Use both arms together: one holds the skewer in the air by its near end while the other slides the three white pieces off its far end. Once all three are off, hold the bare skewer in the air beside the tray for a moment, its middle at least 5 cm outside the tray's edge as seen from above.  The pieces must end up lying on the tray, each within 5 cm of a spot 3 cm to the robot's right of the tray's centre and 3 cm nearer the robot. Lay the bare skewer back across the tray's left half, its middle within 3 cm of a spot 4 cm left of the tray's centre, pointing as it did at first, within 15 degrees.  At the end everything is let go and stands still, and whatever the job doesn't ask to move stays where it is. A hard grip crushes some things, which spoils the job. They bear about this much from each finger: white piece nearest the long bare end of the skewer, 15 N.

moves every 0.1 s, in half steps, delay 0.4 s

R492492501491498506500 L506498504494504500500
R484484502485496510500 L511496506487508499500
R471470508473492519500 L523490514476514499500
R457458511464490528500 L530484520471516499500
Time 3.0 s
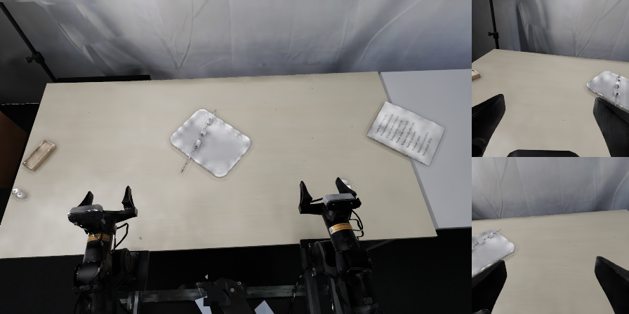C563 R557688326484523596599508514098 L412691319487524596599497514098

R443454519455490531490 L539486532463520500491
R433456527448490532490 L544490540457524500491
R421462534444492532485 L555498549455526501485
R414468539443492530490 L559504554453526502489
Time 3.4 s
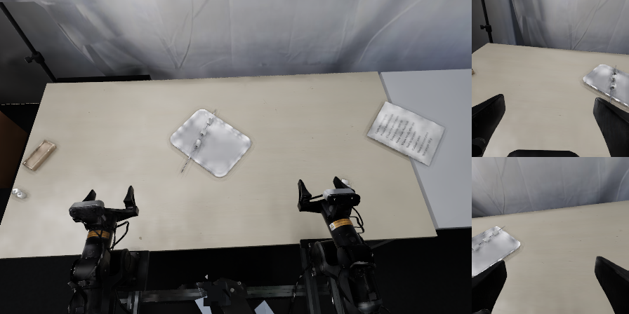C563 R555686327481532593598515515098 L415691320491532594599498510098

R406480545441496526485 L563516559454526504484
R401488549440496522489 L564524562454526508489
R388502548437498521485 L571538564454526510485
R381512546437498519490 L575548562454526510490
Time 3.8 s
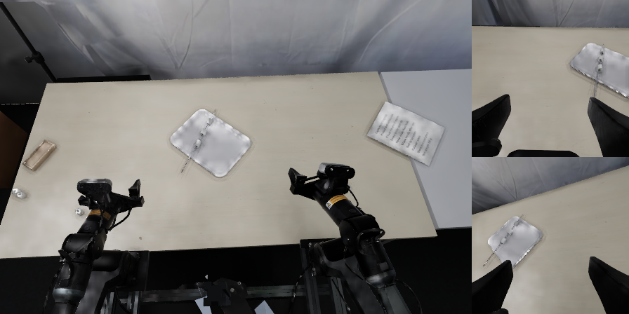C563 R544678331468552579592536513082 L422690326504554584600499496083

R372528541437498515485 L580564558455526512485
R367538539436500513489 L582574553458526513489
R374550530439500510485 L577576540461524511484
R382552522445500507490 L569570532468520511489
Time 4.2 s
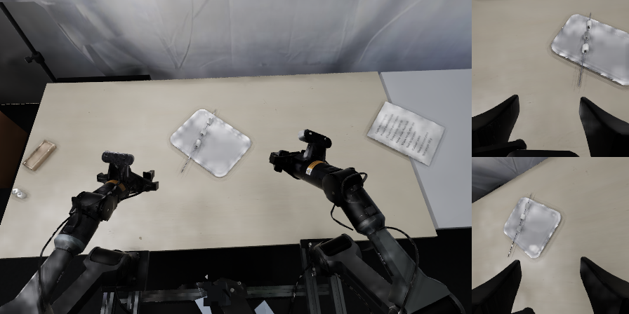C563 R528677340459571557587549500062 L433694336512574566598500482064

R406546512456500503495 L554556521475514508495
R427538506466500501500 L543546515481510506500
R457522500479500502500 L525528507488506503500
R480510498490500502500 L514514503494504500500
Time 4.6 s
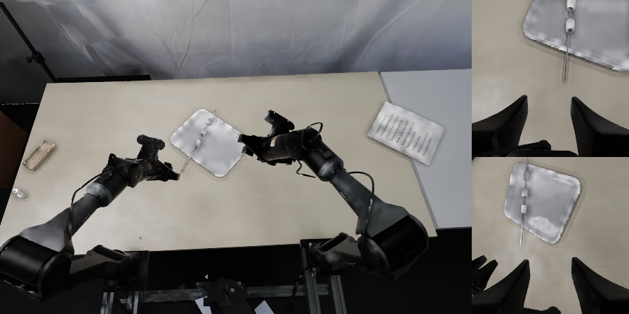C563 R507685347455584530584551482043 L445707344513589544595501468044

R490502497 L507504501
R495498498 L506502500
R495498498 L504502500
R495498498 L504502500
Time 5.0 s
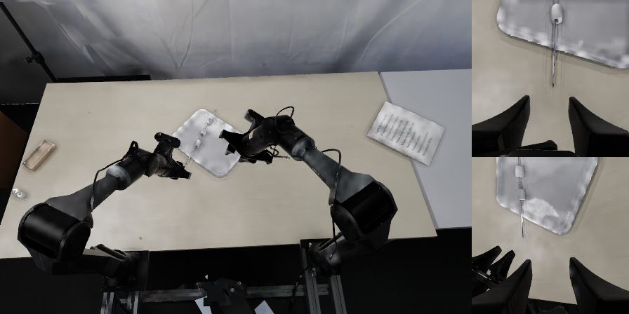C563 R497691348455588515584548474041 L450713347512593535593502463041

R495500498 L504502500
hold
hold
hold
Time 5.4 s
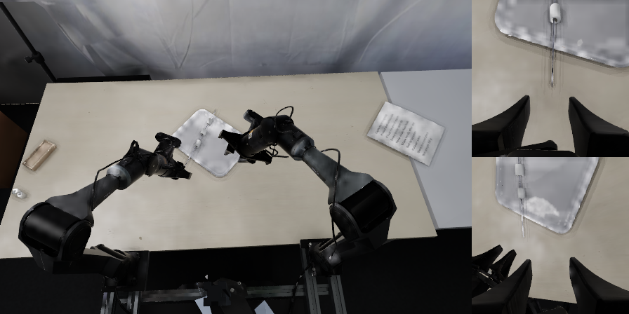C563 R496691348454588514584548473041 L451713347513593534592501462041

hold
L503518507500500500495
L507534517502500499495
L511554528504500500493
L514566535508502499500
L514568533508502499494
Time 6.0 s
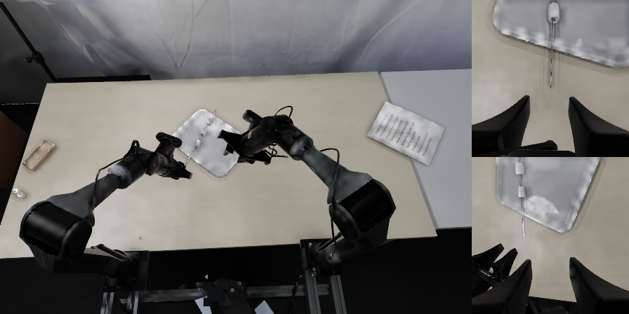C563 R496691348454588514584548473041 L451714347513594533592501462040

L510566530507502497500
L507550523506502498493
L505538517506500498495
L502524510504500498491
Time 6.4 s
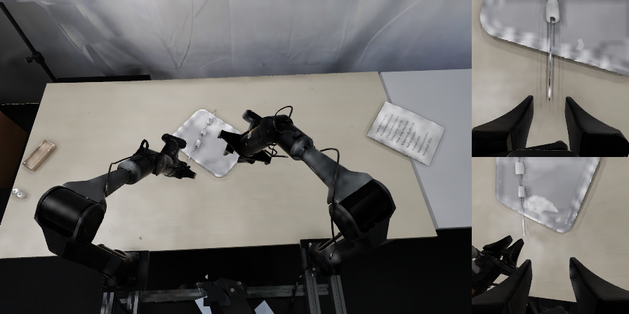C563 R495691348454588514584548473041 L453723351513593534592501461032

L500514506504500498493
L499508503503500501478
L496504502503498501481
L496502500502498499494
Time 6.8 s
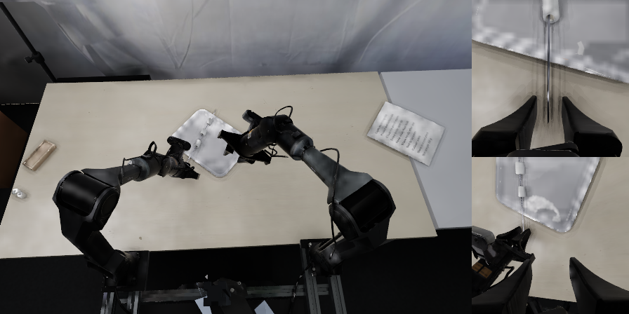C563 R495691348454588514584548473041 L455731354514592535592501460024

L496502500
L496502500
hold
L496490495
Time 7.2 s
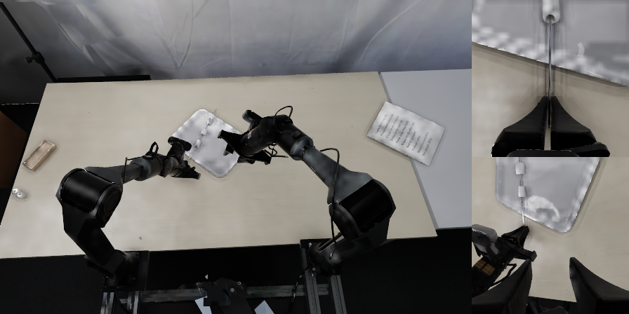C563 R495691348454588514584548473041 L455732355514592536592501461002

L497478493
L496456480498500501500
L498436468496500502500
R486508502494502500500 L505434438493500503500
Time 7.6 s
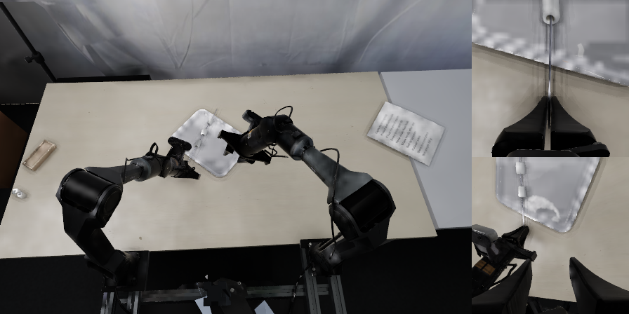C563 R495691348454588514584548473041 L455732355515592537592501460002

R473518502489502500500 L513442410490500506500
R449536501478502500500 L522460390486498508500
R431552500471500499500 L523472382482498509500
R420564496467500498500 L521480388484498509500
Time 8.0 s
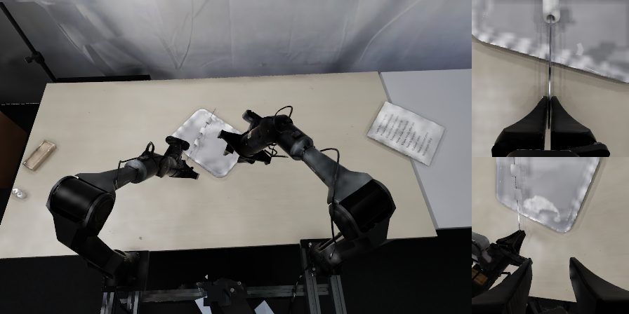C563 R495692348454588513584548473041 L455726352515592536592501461002

R421568491465502499500 L518482396484498509500
R435560490471502499500 L514486417488496507500
R449548491476502499500 L508488434491496506500
R471526492487502499500 L502490462495498504500
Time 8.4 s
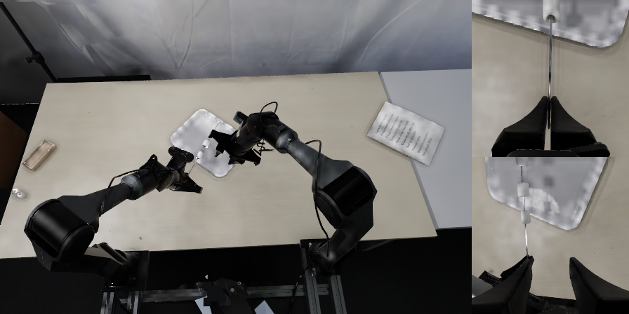C563 R487698349455589504584544466041 L460719335512595529592501460002

R487508495493500499500 L497492482
R497498497 L495494493
R499496498 L497494497
L497494499
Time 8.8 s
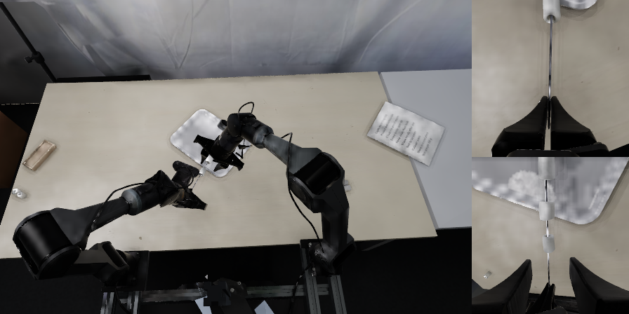C563 R476709348456589490584537459041 L463718322508597522592501461002

L496494500
L496494500
L498496501
hold
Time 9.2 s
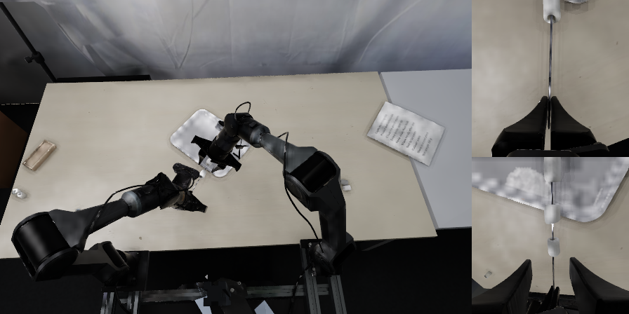C563 R475709347456589489584536459041 L463718320508597521592501461002

hold
hold
hold
R492518497500500500495
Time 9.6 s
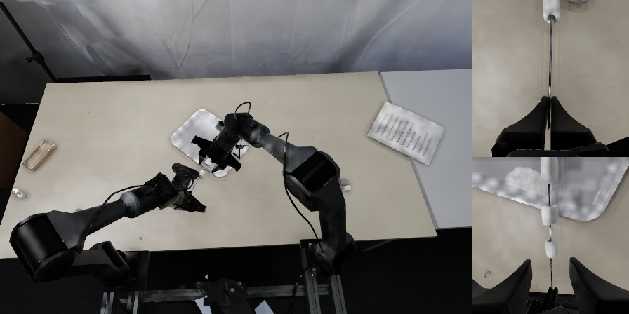C563 R475709347456589488584536458041 L462717320507597522592502461002

R483538494500500500495
R473556492500502500495
R468566491501502502495
R473558492501502502495
R481546495501502502495
R488526498501502502495
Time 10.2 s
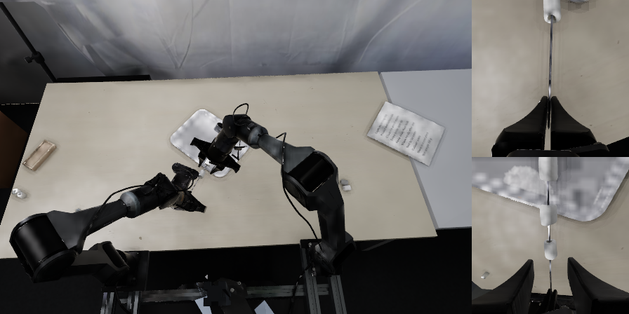C563 R474712346457589487584535459036 L462717320507597522592502461002

R496514502501500502495
R499508503501500502495
R501506502503500501495
R501504502503502501495
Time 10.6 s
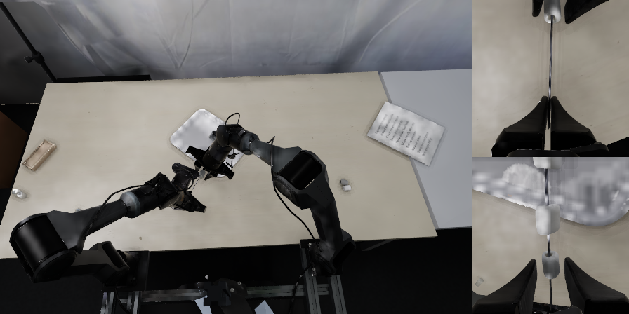C563 R470720344457589487584535458029 L462717320507597522592502461002

R501504502501502502495
R501504502501502502495
R501500502500500500495
R501500502500500500495
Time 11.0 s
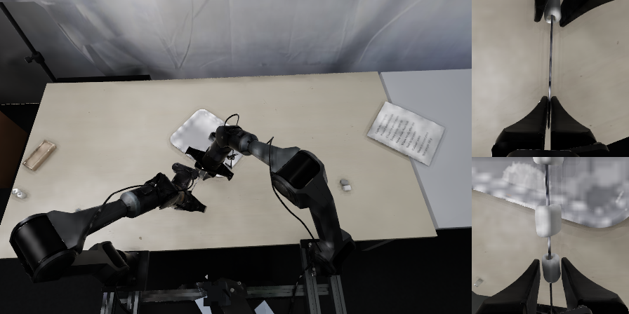C563 R469721344457589487584535458022 L462717320507597522592502461002

R501500502500500500495
R501500502500500500509
hold
hold
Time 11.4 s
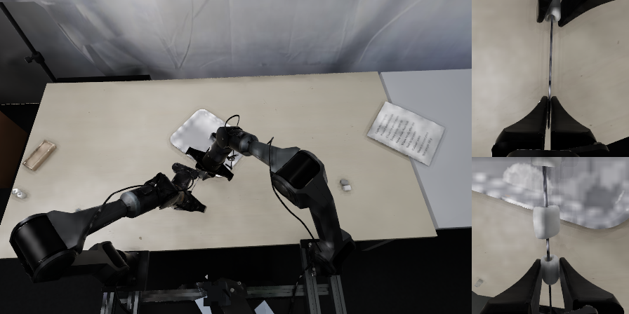C563 R469722344456589487584535458018 L462717320507597522592502461002

hold
R505500511
R508500520
R515502537
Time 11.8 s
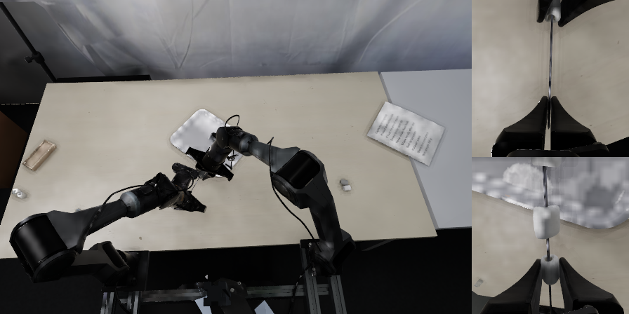C563 R469722344456589487584535458018 L462717320507597522592502461002

R520502548
R523504557
R525506561 L500498500
R528508564
R528508564
R528508562 L499498498
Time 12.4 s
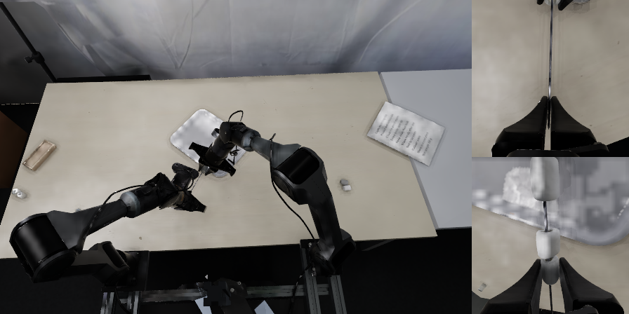C563 R471722349455589488583536457018 L462717320507597522592502461002

R529510560 L498498496
R523510547 L495498487
R519508536 L491500478
R513508521 L485502463
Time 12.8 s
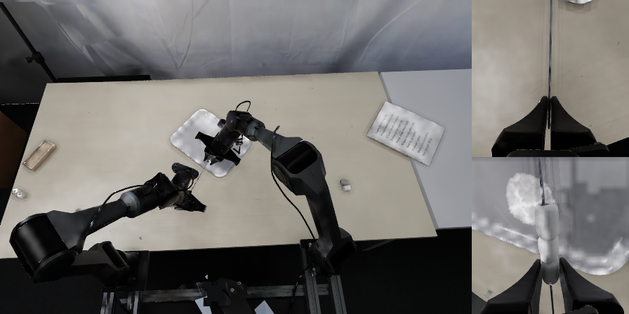C563 R475724361455588488582536456018 L462717320507597522592502461002

R506510510 L479504454
R504510505 L474504448
R502508504 L474504446
R502508504 L474504446
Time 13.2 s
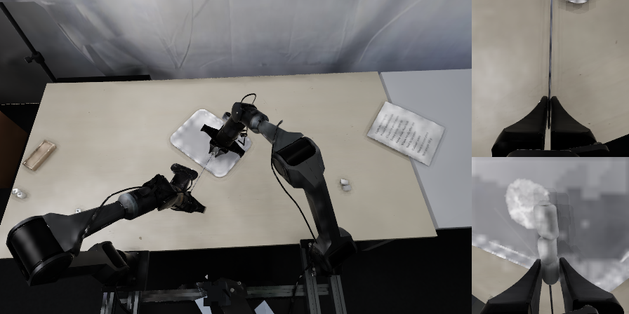C563 R479726368455588488583536457018 L462716319508597522592501462002

R502508504 L471506445
R502508504 L471506445
R502508504 L469506446
R502512506513500495500 L476488462
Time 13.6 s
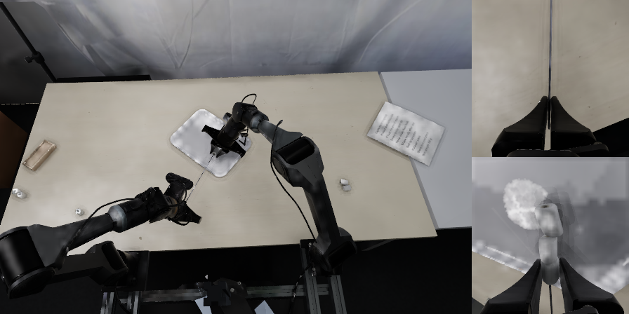C563 R479728369455588486583535457018 L459716311508597522592501461002

R502514506524500490500 L481472480
R501510502522500491514 L485464491
R501506502515500494514 L490464496
R504492500505500496511 L491478495
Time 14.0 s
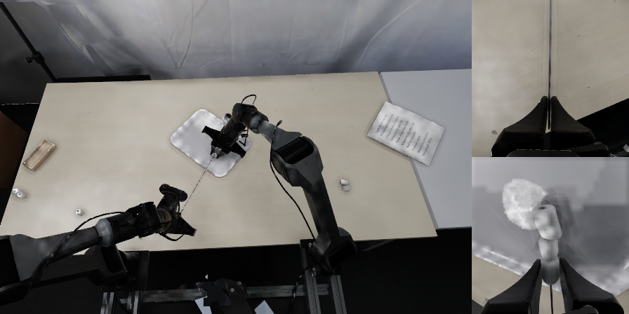C563 R479729369456589487583535458018 L456715303509597523592501460002

R509482496 L493492494
R514452492501500497506 L494500496
R518422491 L494502496
R529396482506500504506 L494502496
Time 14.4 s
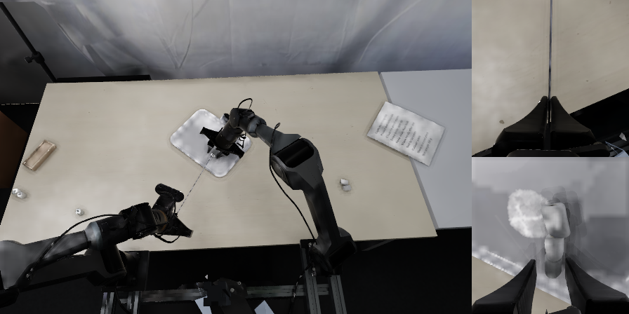C563 R478730370457590496584538461032 L455709302508597524592502460002

R543386474509500507500 L494502496
R545402473512500508505 L496502495
R541420473510498509500 L498502496
R525452481505498507500
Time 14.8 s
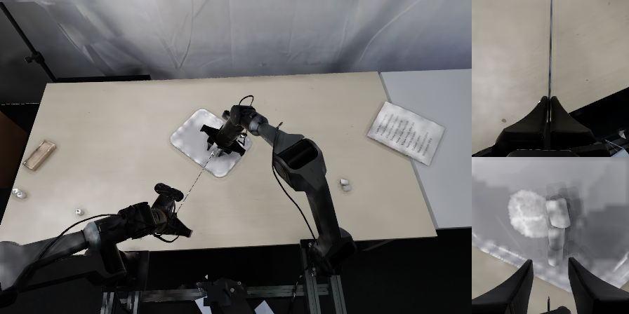C563 R480723369457590497584539462039 L455709302508597524592502460002

R512474487
R503488492
R503492490
R501492493
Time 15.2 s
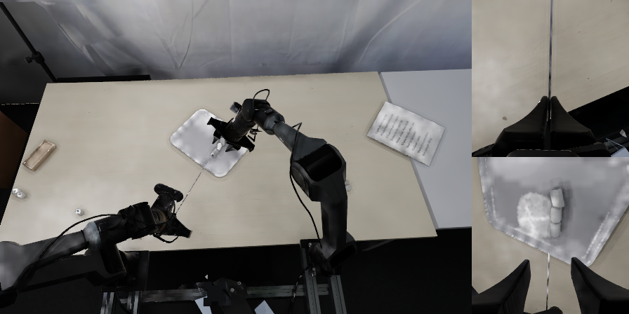C563 R486708366454589503582544464044 L454709301507597523592503460002

R501492493
R500492496
R500494496
hold
hold
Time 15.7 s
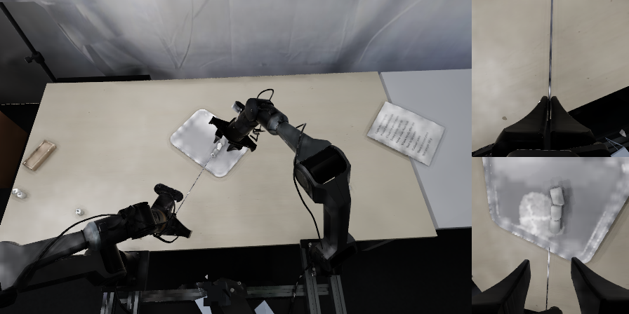C563 R487706366453588503582545464044 L454709301507597523592503460002

hold
hold
L498504516502498499500
L498508533504498498500
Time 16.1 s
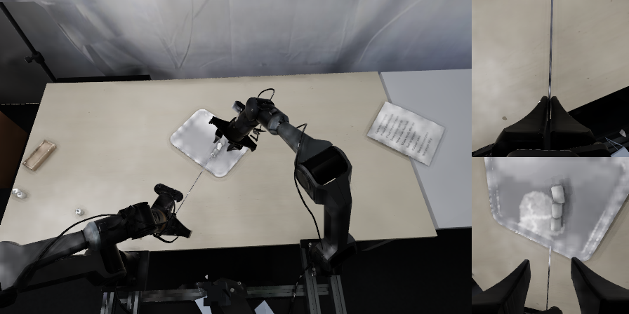C563 R487705365452588503582546465044 L454709301507597523592503460002

L500514558507500497500
L504516574509504494500
L505522597510504494500
L505526613512506493500
L507526629516506491500
L508524637519506492500
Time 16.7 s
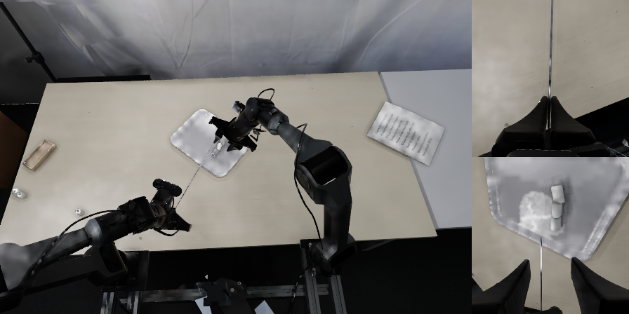C563 R487705365452588503582546465044 L454710307508597525593502463002

L507526640519504492500
L507526640519504492500
L507538624517504493500
L507546607515504494500
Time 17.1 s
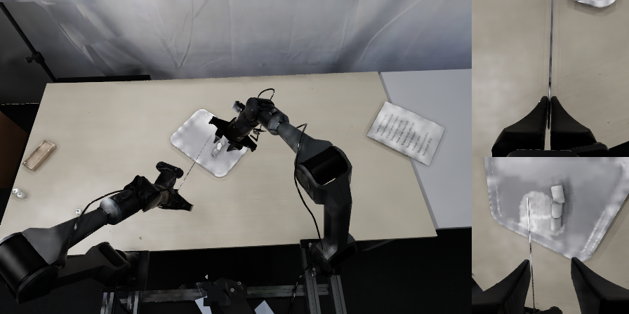C563 R487705365452588503582546465044 L453715324509595528593502462002

L508554577511502495500
L507554555509502496500
L508544536507502497500
L506532526507502497500
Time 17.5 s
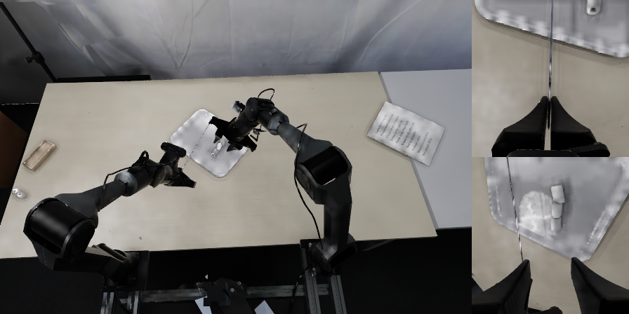C563 R487705365452588503582546465044 L454721344513593534592502462002

L503518518506502498525
L500510511504500498525
L496494502503500501525
L497480497503500501511
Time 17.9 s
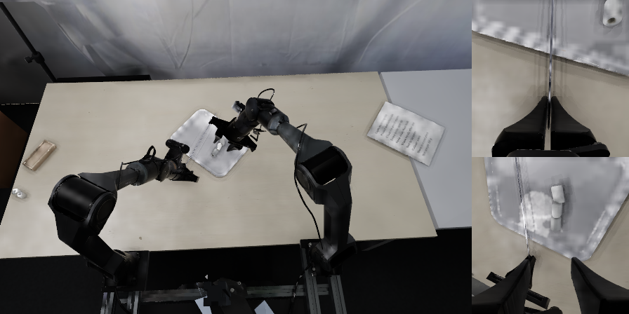C563 R487705365452588503582546465044 L455730352515592537592501461002

L492460486503500501509
L488442477503502501505
L485428467502502499506
L484424461
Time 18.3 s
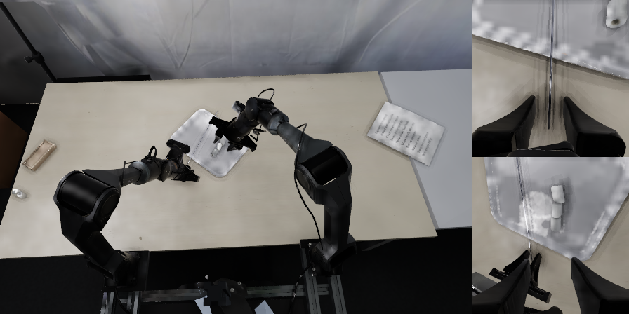C563 R487705365452588503582546465044 L455732353515591537592501461031

L482432462499502503506
L484442466499502503505
L487466479
L493482492
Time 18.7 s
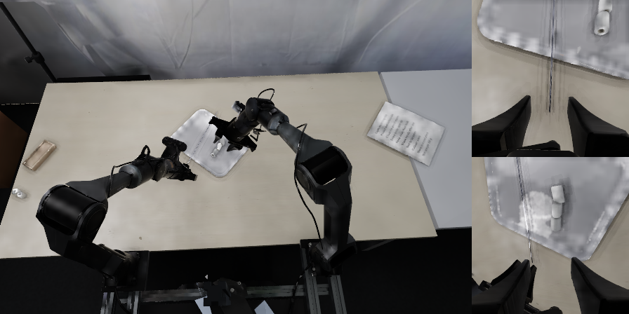C563 R487705365452588503582546465044 L454722350516591539592501461040

L496492500
L497492503
L497492503
L497492503
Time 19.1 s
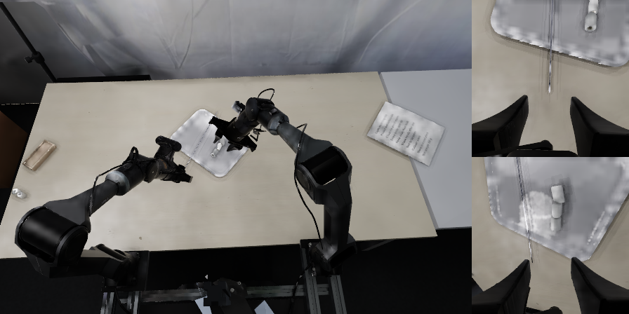C563 R487705365452588503582546465044 L452714345516591538592500461045

L497494503
L499496503
hold
hold
hold
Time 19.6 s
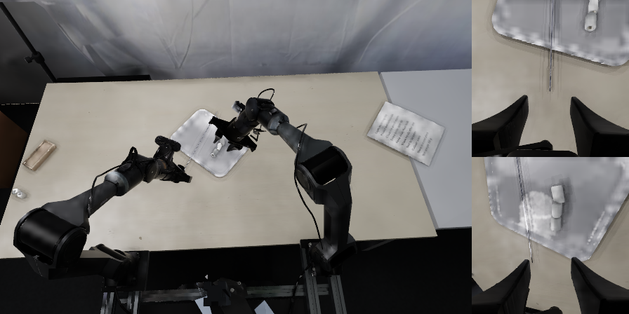C563 R487705365452588503582546465044 L452713345515591538592501461045

hold
hold
hold
hold
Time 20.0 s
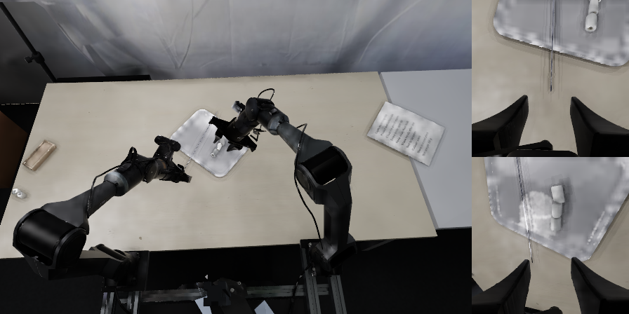C563 R487705365452588503582546465044 L452713345515591538592501460045

hold
hold
hold
hold
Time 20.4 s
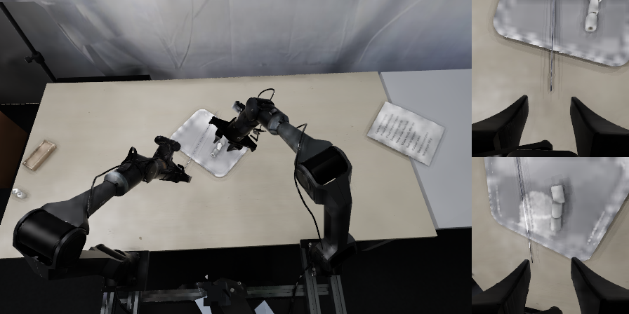C563 R487705365452588503582546465044 L452713345515591538592501460045

hold
hold
hold
hold
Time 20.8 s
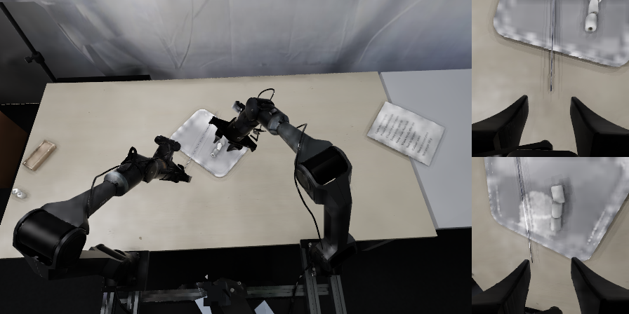C563 R487705365452588503582546465044 L452713345515591538592501460045

done
